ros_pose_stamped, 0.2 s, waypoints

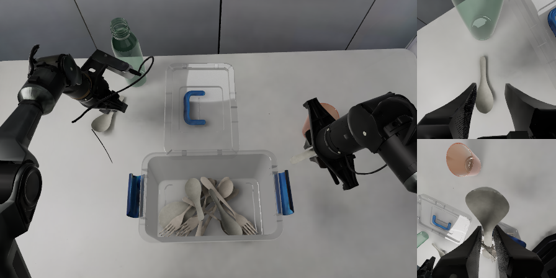R 287 -206 206, 19 8 -98, -92 -34 -21, 18. L 485 238 82, 26 -15 -95, -46 -89 1, 42. Camera 45 10 834, 40 -2 -92, -5 -100 0
right_pose: {position: {x: 0.2866, y: -0.2056, z: 0.2060}, orientation: {x: -0.816, y: 0.568, z: -0.056, w: 0.090}}
right_gripper: {position: 0.0182}
left_pose: {position: {x: 0.4852, y: 0.2384, z: 0.0819}, orientation: {x: 0.960, y: -0.235, z: 0.144, w: 0.043}}
left_gripper: {position: 0.0422}

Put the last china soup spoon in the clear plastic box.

right_pose: {position: {x: 0.2865, y: -0.2057, z: 0.2062}, orientation: {x: -0.816, y: 0.569, z: -0.057, w: 0.090}}
right_gripper: {position: 0.0000}
left_pose: {position: {x: 0.4970, y: 0.2413, z: 0.0902}, orientation: {x: 0.957, y: -0.235, z: 0.166, w: 0.043}}
left_gripper: {position: 0.0420}
